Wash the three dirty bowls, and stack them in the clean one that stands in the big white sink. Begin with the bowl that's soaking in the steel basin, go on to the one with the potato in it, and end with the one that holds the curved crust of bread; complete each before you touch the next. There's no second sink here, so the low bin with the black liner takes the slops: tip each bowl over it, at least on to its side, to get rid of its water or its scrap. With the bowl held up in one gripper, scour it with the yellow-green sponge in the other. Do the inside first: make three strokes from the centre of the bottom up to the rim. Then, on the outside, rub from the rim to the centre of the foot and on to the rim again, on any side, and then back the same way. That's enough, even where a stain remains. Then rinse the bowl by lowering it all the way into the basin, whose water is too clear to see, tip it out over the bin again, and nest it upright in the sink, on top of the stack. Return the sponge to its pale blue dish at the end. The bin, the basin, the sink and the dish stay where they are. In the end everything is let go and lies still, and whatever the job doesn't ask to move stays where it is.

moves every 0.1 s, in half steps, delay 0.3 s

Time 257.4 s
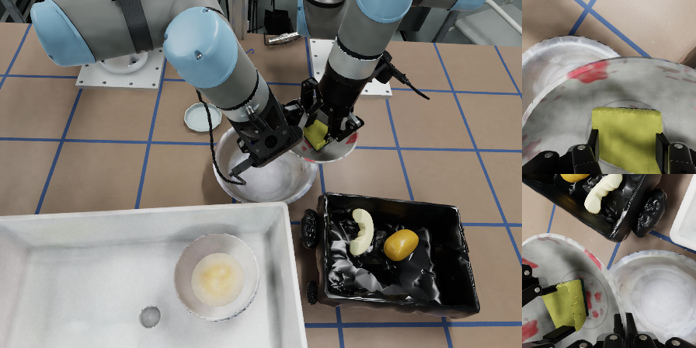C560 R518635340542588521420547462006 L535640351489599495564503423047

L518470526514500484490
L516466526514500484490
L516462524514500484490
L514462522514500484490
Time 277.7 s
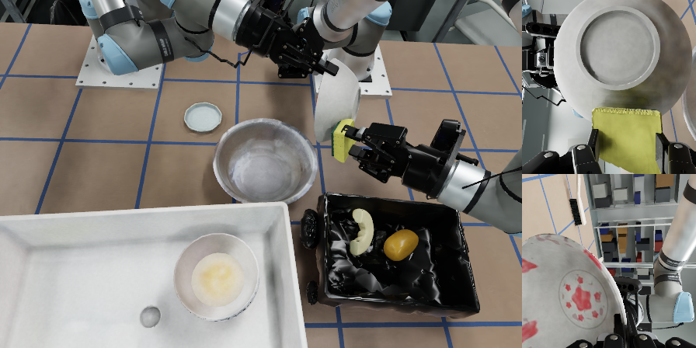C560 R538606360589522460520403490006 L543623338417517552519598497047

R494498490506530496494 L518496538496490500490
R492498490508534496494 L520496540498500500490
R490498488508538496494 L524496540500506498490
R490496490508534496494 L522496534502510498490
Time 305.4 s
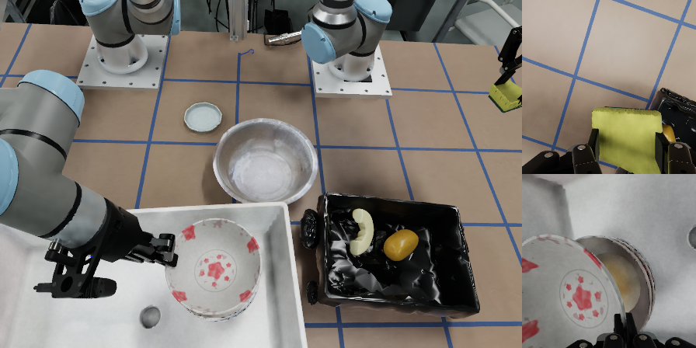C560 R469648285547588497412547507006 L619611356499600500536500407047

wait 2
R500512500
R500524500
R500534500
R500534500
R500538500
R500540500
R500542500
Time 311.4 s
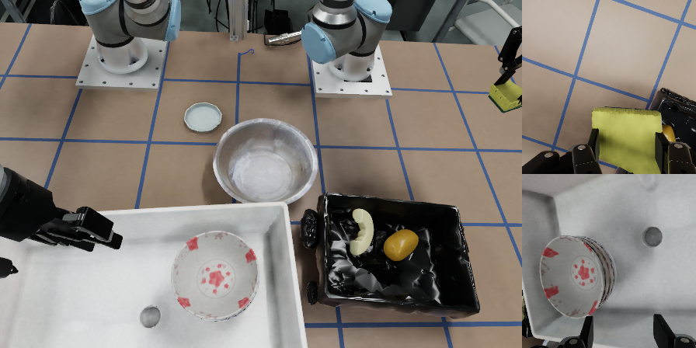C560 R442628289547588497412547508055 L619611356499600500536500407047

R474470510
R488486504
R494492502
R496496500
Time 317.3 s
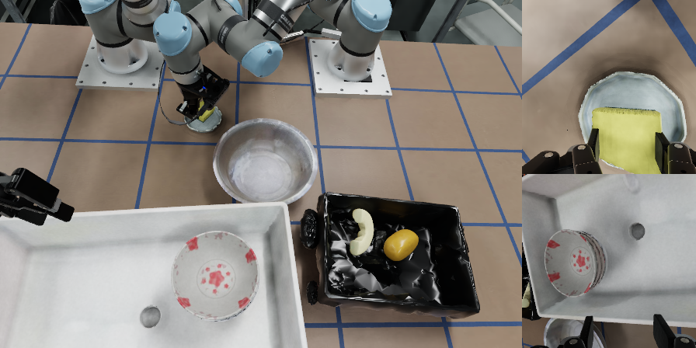C560 R432617292547588497412547508055 L467691407507598520447520418047

L502518500
L502512500500500500518
L502508500500500500518
L502506500500500500518
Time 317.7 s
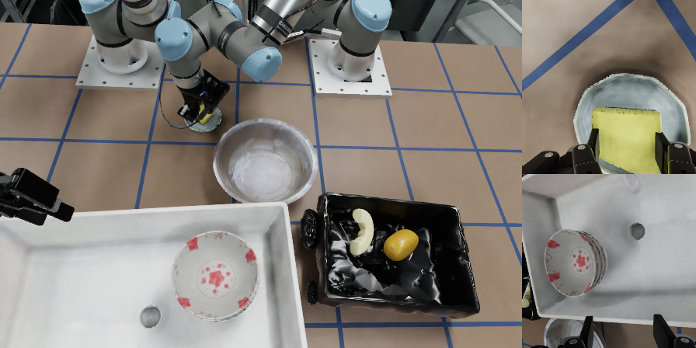C560 R432617292547588497412547508055 L467694407507598520447520418047

L502504500500500500518
L502502500500500500513
hold
hold
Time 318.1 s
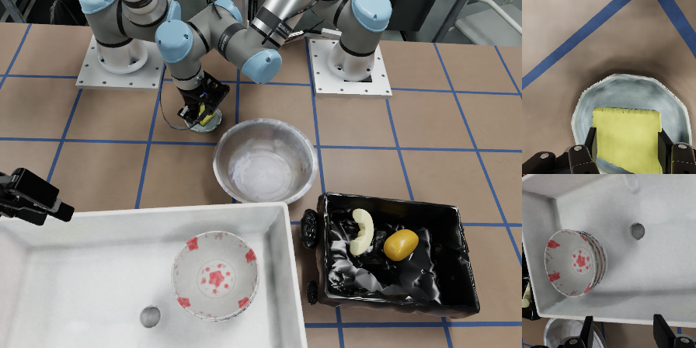C560 R432617292547588497412547508055 L467695407507598520447520418058

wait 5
L500490500
L500480500
L500468500
L498458500
L498452498
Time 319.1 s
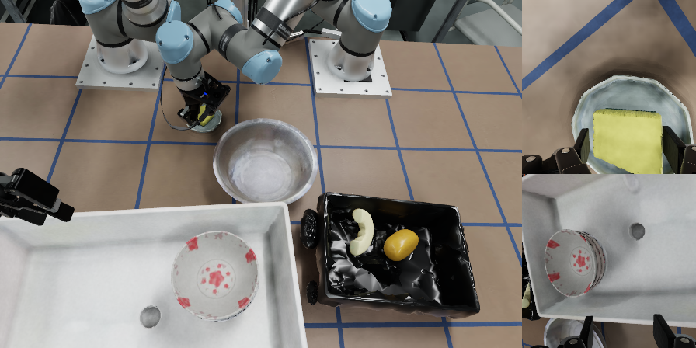C560 R432617292547588497412547508055 L468695407507598520447521418065

L498450498
L498462500
L498472500
L498484500
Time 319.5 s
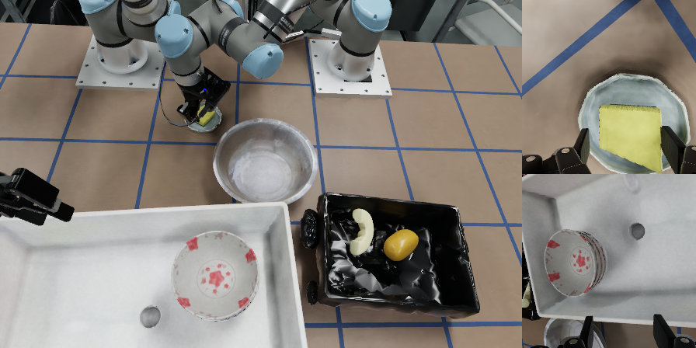C560 R432617292547588497412547508055 L468691407507598520447521418065

L498490500
L498494500
L498496500
hold
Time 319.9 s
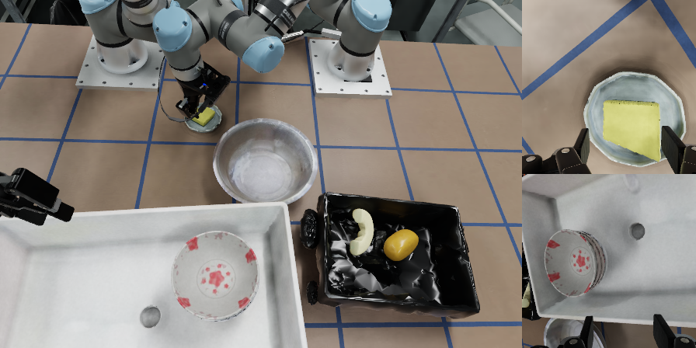C560 R432617292547588497412547508055 L468687407507598520447521418065

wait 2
L496464498
L494386496
L498308498
L502288502
L504328504
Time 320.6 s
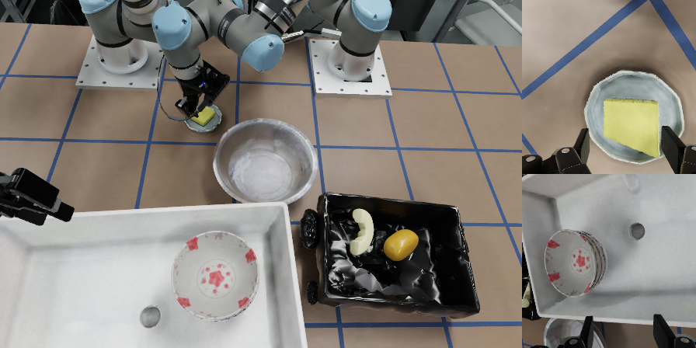C560 R432617292547588497412547508055 L467686407507598520447520418065

L506384506
L504436504
L502470502
L502486502
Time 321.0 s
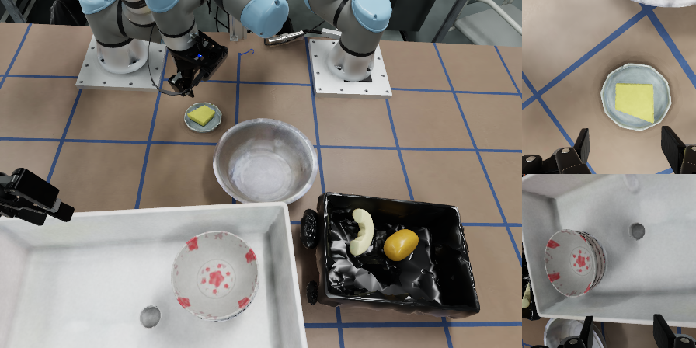C560 R432617292547588497412547508055 L467664406507598520447520418065

L500494502
L500498500
hold
hold
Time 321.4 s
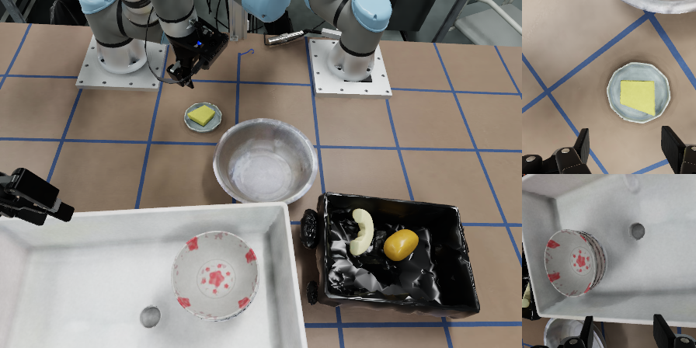C560 R432617292547588497412547508055 L468658407507598520447520418065

hold
hold
hold
hold
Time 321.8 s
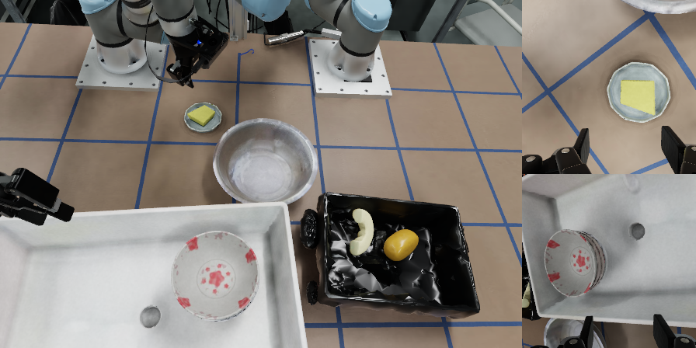C560 R432617292547588497412547508055 L468658407507598520447520418065

hold
hold
hold
hold
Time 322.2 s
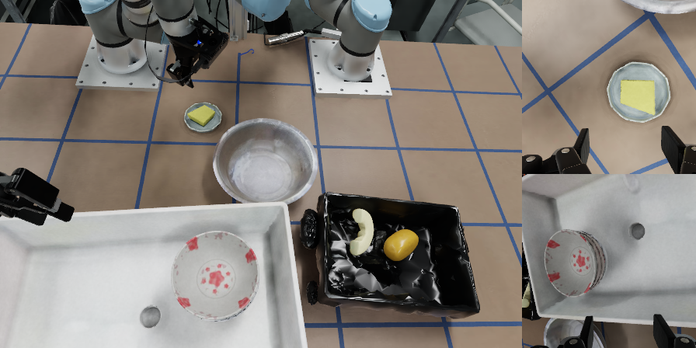C560 R432617292547588497412547508055 L467658407507598520447520418065

hold
hold
hold
hold
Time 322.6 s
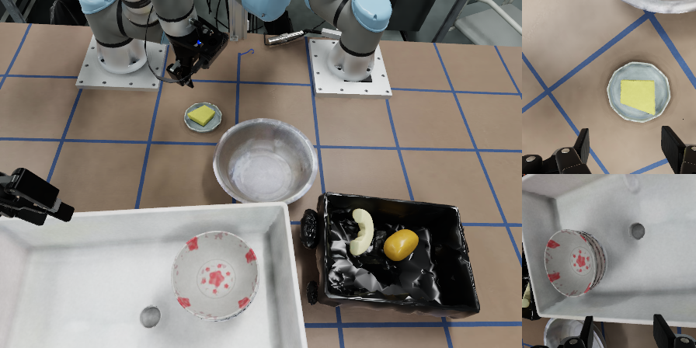C560 R432617292547588497412547508055 L467658407507598520446520418065

done
